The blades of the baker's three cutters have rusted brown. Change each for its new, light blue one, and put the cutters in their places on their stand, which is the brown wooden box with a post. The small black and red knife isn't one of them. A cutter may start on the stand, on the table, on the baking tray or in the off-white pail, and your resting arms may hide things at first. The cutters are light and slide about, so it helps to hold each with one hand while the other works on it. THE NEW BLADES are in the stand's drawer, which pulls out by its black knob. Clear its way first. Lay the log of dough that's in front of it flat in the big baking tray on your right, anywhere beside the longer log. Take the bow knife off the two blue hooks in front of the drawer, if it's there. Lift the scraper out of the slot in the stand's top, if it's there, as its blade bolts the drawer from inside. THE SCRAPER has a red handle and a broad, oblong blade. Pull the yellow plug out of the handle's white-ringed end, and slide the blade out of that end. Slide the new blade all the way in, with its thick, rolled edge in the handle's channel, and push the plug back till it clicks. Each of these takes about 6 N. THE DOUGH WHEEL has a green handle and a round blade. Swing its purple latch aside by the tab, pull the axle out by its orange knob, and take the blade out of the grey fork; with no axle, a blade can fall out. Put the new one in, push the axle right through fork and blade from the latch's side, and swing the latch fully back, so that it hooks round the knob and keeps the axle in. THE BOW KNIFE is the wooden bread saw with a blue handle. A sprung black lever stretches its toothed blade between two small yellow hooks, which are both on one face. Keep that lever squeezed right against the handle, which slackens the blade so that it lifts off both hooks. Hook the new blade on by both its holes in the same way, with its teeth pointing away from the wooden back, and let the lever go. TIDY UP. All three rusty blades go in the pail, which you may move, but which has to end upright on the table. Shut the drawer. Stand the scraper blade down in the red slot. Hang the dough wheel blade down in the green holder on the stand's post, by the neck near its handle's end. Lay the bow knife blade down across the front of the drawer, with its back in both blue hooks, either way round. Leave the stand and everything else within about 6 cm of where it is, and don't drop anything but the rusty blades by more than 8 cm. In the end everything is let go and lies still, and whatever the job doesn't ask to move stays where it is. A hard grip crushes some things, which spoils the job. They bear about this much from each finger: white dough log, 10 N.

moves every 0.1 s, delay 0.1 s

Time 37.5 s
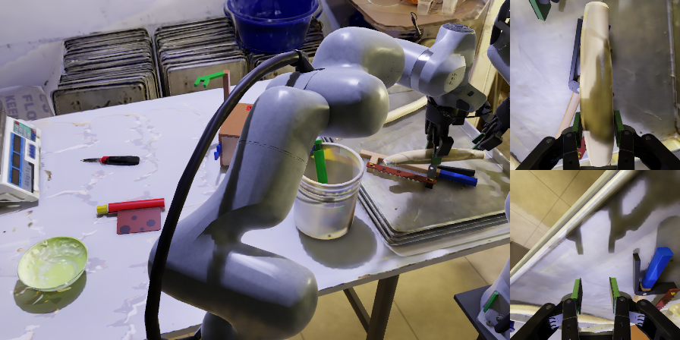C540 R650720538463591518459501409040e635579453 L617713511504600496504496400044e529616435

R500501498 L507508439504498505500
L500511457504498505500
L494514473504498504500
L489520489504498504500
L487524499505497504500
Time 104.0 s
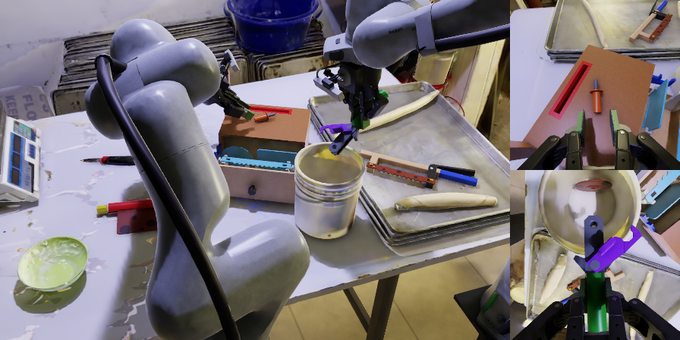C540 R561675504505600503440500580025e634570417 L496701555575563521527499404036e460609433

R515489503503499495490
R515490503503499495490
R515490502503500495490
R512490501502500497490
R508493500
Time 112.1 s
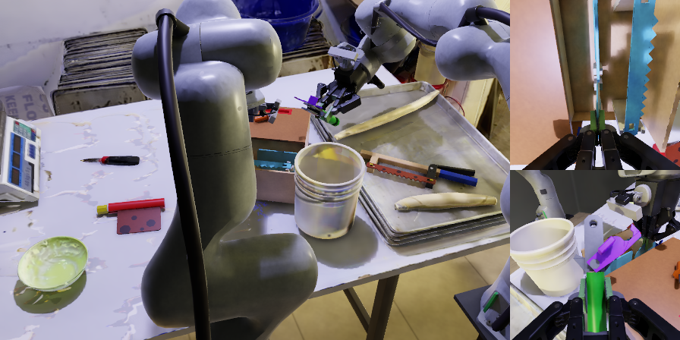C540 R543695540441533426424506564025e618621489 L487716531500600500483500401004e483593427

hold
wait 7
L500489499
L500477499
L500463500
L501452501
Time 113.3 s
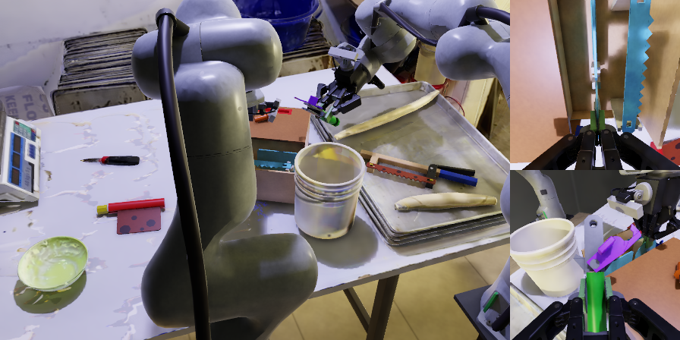C540 R543695540441532426424506564025e618621489 L486714530499600498483498401004e483591425

L503446502
L505444503
L507446504502501497496
L509448506502501496496
L510451507503500494496
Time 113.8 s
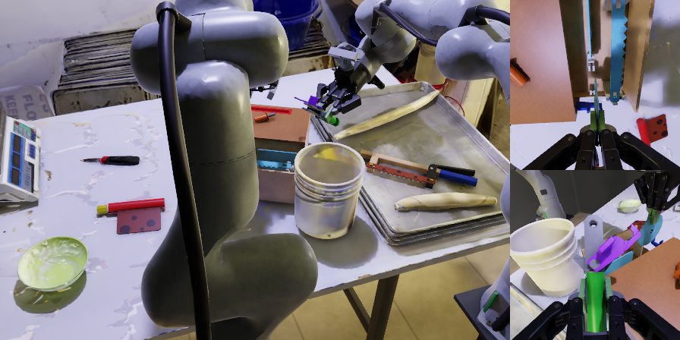C540 R543695540441532426424506564025e618621489 L484694529495600497484496401004e485586419

L511453507503499493496
L513458505505492492496
L515462503506485490496
L520468498509468486496
L524472492511455482496
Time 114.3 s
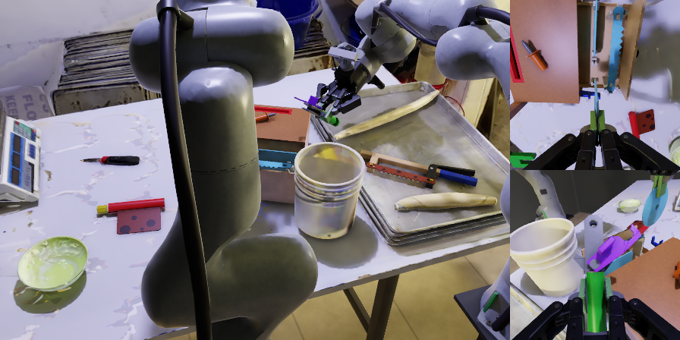C540 R543695540441533426424506564025e618621489 L486680529498600500495500400004e486582413

L525475486511446479496
L523476482511442478496
L521476479509440476496
L520476478507440474496
L520476478505441472496
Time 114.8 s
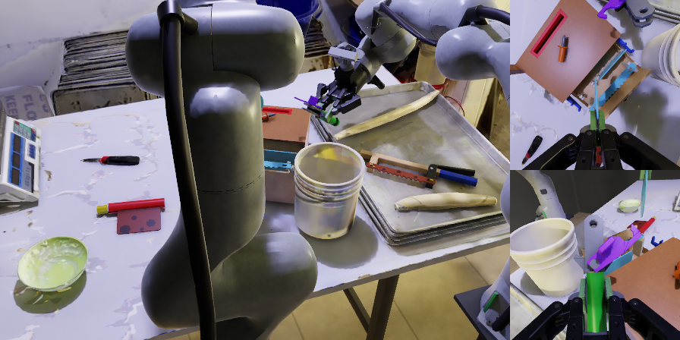C540 R543695540441533426424506564025e618621489 L495672524518597514562500421004e489575400

L519476479503441471496
L518477480500442469496
L518478481499443468496
L518479484496444466496
L519481485494445464496
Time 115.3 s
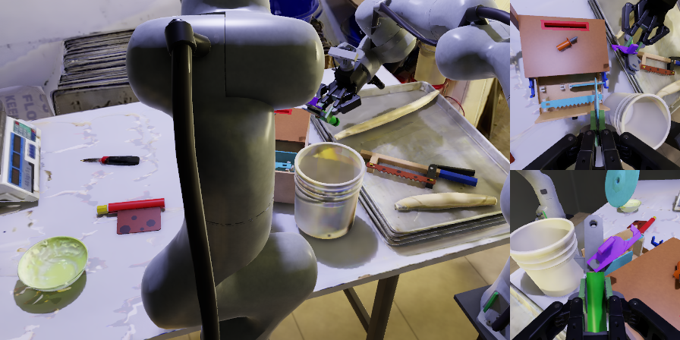C540 R543695540441533426424506564025e618621489 L505665516537587532593466484004e493571384

L521483488492448463496
L521485490491451462496
L519489495491458466496
L517492499492463470496
L511496504495474480496
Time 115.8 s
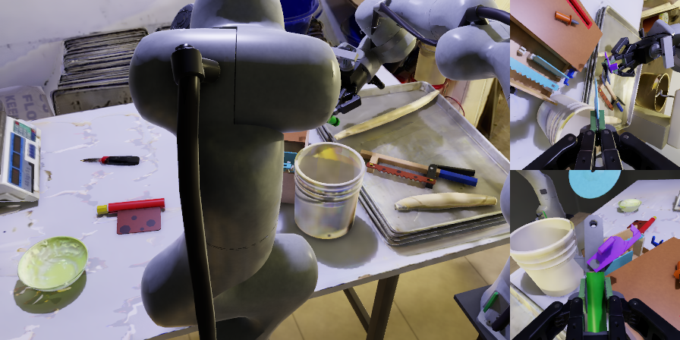C540 R543695540441533426424506564025e618621489 L515661510553571548554429546004e496570373

L507499507498483488496
L505502512500489494496
L505505516502492497496
L503505516502494499496
L500505515502495500496
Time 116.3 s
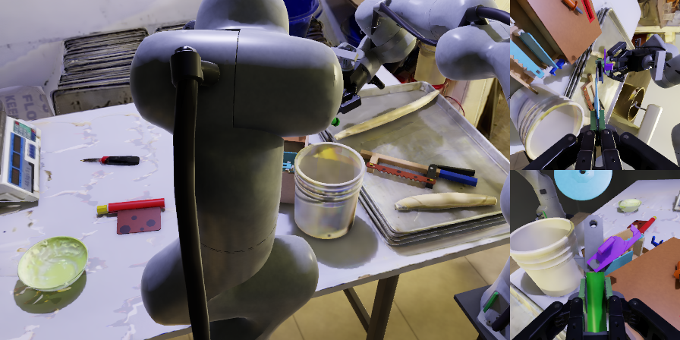C540 R543695540441533426424506564025e618621489 L520662511554567551540426554004e496570372

L498502514503496500496
L496499515503496500496
L496498515503496500496
L496497514503496500496
L497498513503497500496
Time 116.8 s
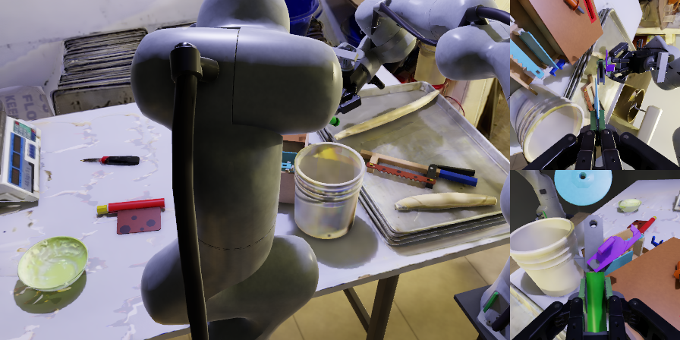C540 R543695540441533426424506564025e618621489 L519663512553567552539426555004e496570374

L499499510
L499500506
L499501503
hold
hold
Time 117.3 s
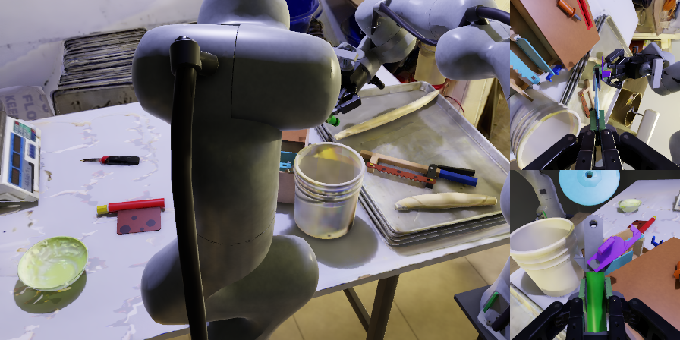C540 R543695540441533426424506564025e618621489 L519663515552566554538425554004e496570375

L499499499
L499499499
L499499499
L499499498
L499499498
L499499498
L499499498
L500501501501500500496
L501504503502500499496
L502507505502500499496
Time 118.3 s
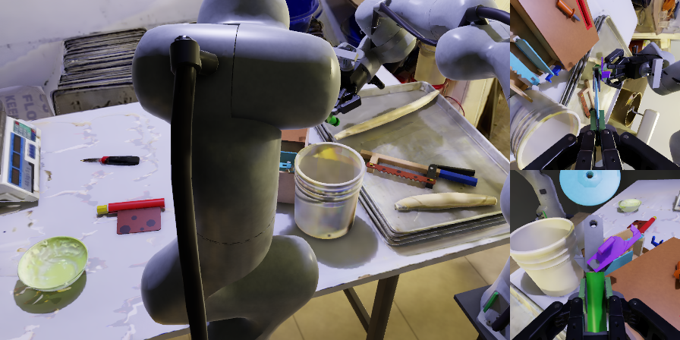C540 R543695540441533426424506564025e618621489 L519663515553565555538425554004e496570376

L502511506502500499496
L502511505
L502510504
L502507503
L503504503
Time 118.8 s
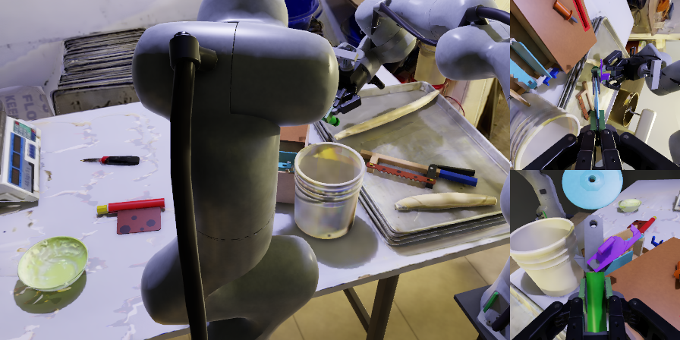C540 R543695540441533426424506564025e618621489 L519665516553563556537423552004e496571378

L503503503
L503502503
L503502503
L503502503
L502502502
hold
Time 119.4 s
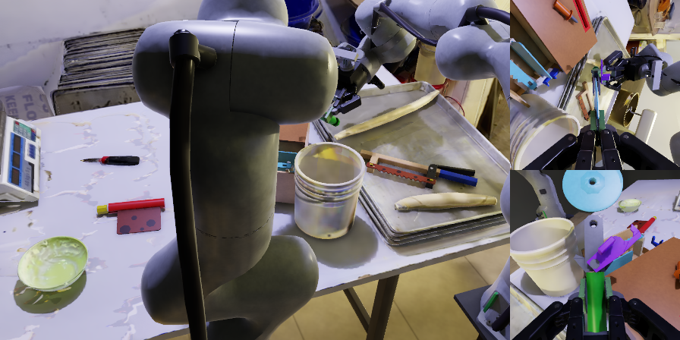C540 R543695540441533426424506564025e618621489 L520666516553564556537423552004e496571378

hold
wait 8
L500500500
L501501500501501500496
L502502501
L503504502
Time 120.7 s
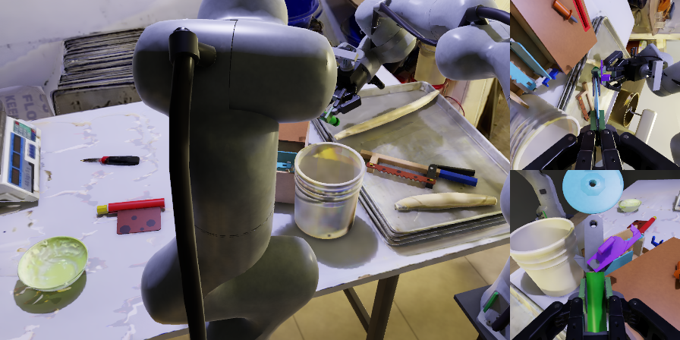C540 R543695540441533426424506564025e618621489 L520666517553563556537423551004e496571379

L503505503
L503506503
L504507505
L504508507
L508511510
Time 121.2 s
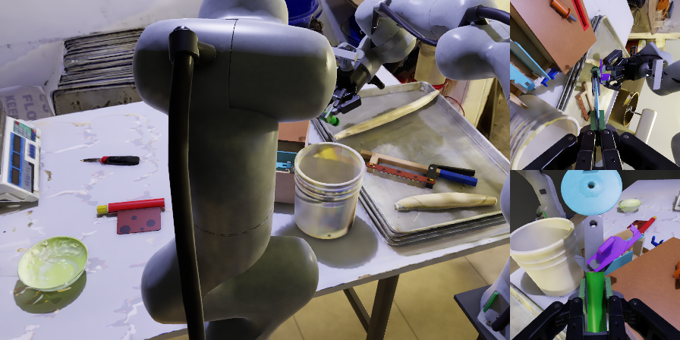C540 R543695540441533426424506564025e618621489 L521667517554563556537422551004e495571381

L510515513
L512517515
L513518517
L513518517
L513516517
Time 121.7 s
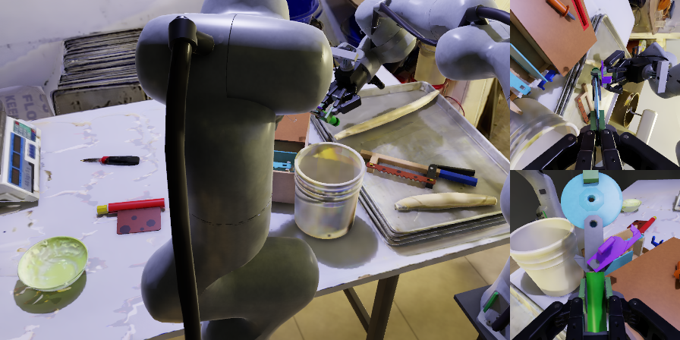C540 R543695540441533426424506564025e618621489 L525671521554563556537423551004e495572386

L513515516
L512514515
L509511511
L506507508
L503504505
